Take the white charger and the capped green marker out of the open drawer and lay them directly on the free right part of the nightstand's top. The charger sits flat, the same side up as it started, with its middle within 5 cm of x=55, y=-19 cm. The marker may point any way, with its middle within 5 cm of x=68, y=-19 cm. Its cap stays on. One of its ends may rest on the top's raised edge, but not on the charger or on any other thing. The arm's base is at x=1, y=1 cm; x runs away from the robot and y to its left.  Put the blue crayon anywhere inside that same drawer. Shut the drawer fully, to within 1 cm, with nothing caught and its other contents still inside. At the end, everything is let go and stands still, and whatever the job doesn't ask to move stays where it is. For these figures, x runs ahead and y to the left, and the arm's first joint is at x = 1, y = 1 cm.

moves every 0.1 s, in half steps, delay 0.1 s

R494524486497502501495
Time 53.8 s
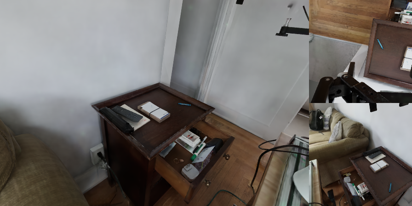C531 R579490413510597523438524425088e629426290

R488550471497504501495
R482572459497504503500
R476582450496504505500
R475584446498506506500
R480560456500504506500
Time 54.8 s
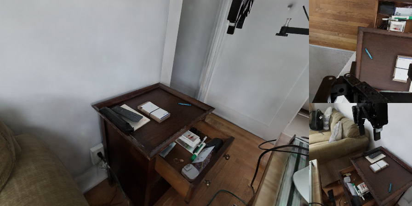C531 R574515400510598517435519427083e629426289

R478562451500506508494
R475570446498506508495
R478556455498504508500
R478558455498504508500
R478562455500506508500
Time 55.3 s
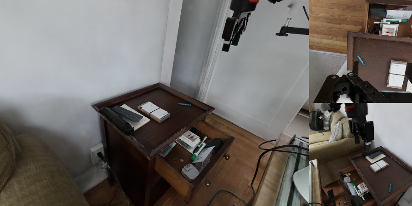C531 R571527393509599514433517428077e629426289

R476572450498506508500
R480558458498506508500
R478562457498506508500
R475566459498506508500
R473576454496508507500
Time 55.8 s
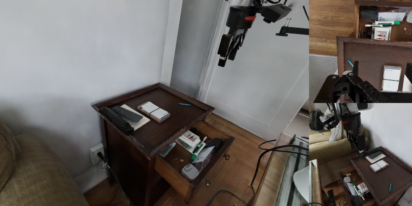C531 R568539385507599512431514429077e629426289

R477562461496506505500
R477566461496506505500
R475568461496506505500
R472578456496508507500
R476564463496506505500
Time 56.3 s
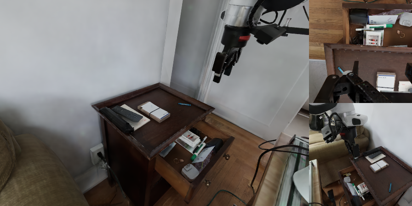C531 R565552378506599510429511431077e625425293

R477566461496506505493
R475570461496508505493
R472578456496508505495
R478564464496506505500
R478568462494506505500
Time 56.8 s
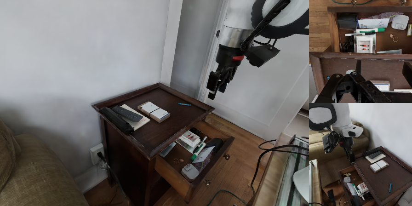C531 R562565370505600507427508433070e619424299

R477570461494508505500
R474580456494508505500
R478566464495506503500
R478570464495506503500
R476574463494508505500
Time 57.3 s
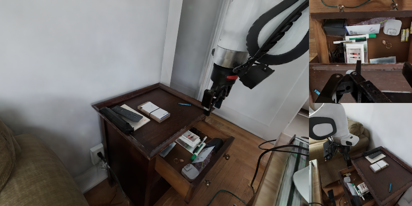C531 R559577363503600504425506434070e610424308

R475584459494508505500
R479570466496508505500
R481576467495508503500
R481580469495508503500
R477588466495508503500
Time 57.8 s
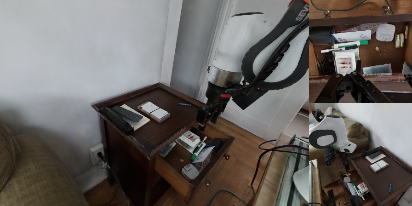C531 R556590357501600502423502437070e598428319

R479572473497506503500
R478578476
R479584481
R480588483
R483580486
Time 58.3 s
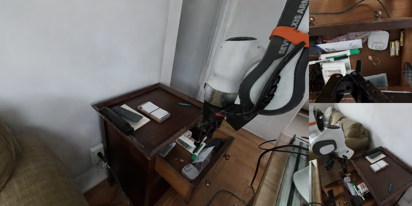C531 R553603350500600500421500438070e584436328

R488574492
R490564499
R491554503
R490546505
R492536506
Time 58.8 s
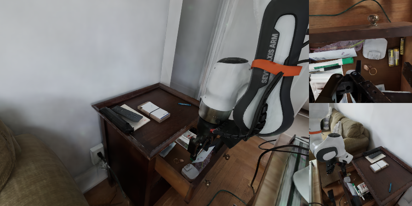C531 R552613347500600499422500438070e572444334

R492530506
R494526506
R494524506
R494524506
R494520506
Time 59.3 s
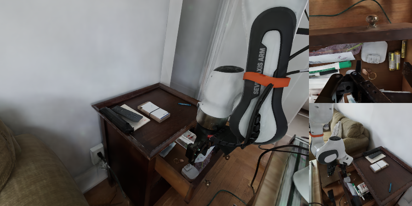C531 R552618346500600499422500438070e567450336

R496514507
R496510507
R495504509
R495502509
R495500509
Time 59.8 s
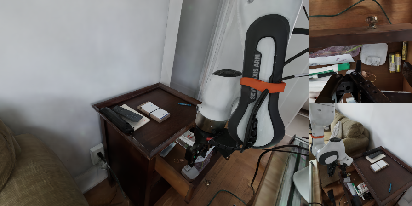C531 R551620346500600499422500438070e565452337

R497500510
R498502508
R499502504
hold
hold
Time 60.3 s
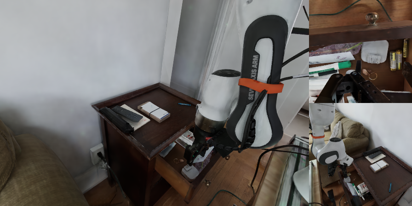C531 R551620347500600500421500439070e565452336

hold
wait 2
R494508513500504500500
R488518526498508499500
R488532524498506499500
R495544517
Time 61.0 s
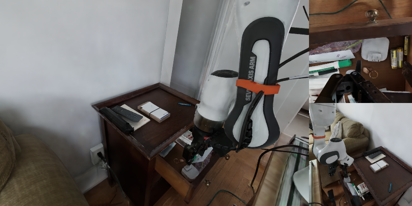C531 R549621349499600501419500441070e563454337

R500562508
R499570502
R500560500
R498556499
R498548499
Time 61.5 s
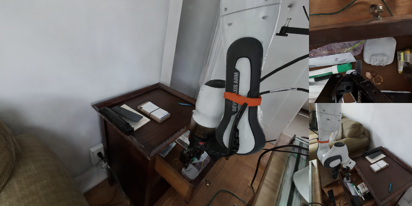C531 R550630350501600500419501441070e559462341

R496542499
R496536499
R494530498
R494526498
R494524498
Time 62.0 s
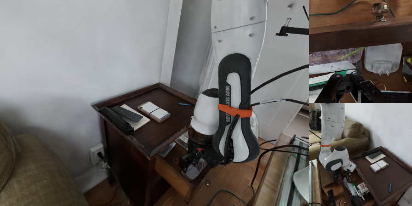C531 R550637351501600500419501441070e555470343

R495522496
R497522497
R497516495
R495510494
R495506494
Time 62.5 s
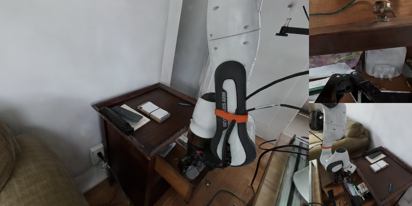C531 R550640351501600500419501441070e554473344

R495502496
R495502496
R495500494
R495500494
R497500495
hold
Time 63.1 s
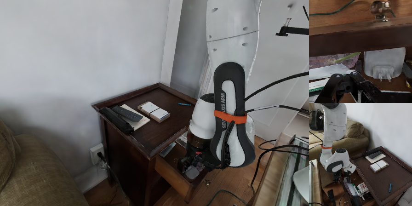C531 R549641350501600500419500441070e554474345

hold
hold
hold
hold
hold
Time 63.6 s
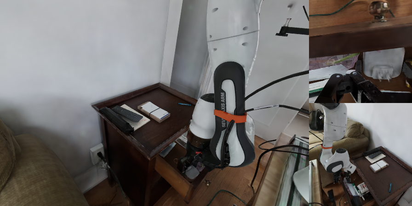C531 R549641350500600500419500442070e555474345

R500500500500498500460
R500500500500500500460
R500500500500500500460
R500500500500500500460
R500500500500500500460
